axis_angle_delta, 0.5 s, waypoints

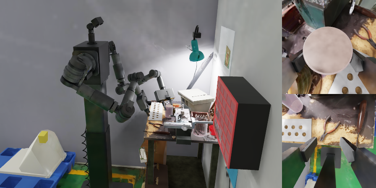R 400 -34 110, 40 12 -91, 4 -99 -11, 44. L 550 129 82, 32 -56 -76, -86 -50 0, 58. Camera 516 -1714 871, -10 93 -34, 99 10 0

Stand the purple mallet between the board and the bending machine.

right gripper: 4.4
left position: -0.1 0.1 -1.0; rotation: 0.85 0.39 0.35 0.5; gripper: 4.9
